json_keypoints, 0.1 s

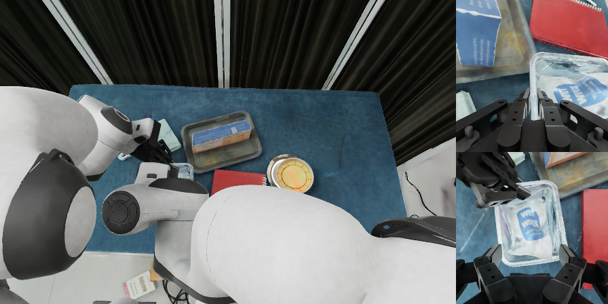R 341 136 103, 30 -3 -95, -8 -100 0, 76. L 451 147 38, -21 -62 -76, -96 -1 27, 7. Camera 178 -24 843, 38 -1 -93, 2 -100 1
{"right": {"points": [305.0, 139.5, 217.8, 344.3, 183.9, 103.0, 336.9, 88.6, 103.5]}, "left": {"points": [476.3, 221.4, 129.5, 438.0, 147.3, 42.1, 464.4, 147.6, 34.6]}}

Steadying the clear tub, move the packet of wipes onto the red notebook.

{"right": {"points": [314.3, 137.9, 189.3, 351.9, 182.9, 74.2, 345.8, 87.4, 74.7]}, "left": {"points": [476.0, 221.6, 129.8, 441.3, 147.6, 41.4, 460.7, 147.8, 35.9]}}
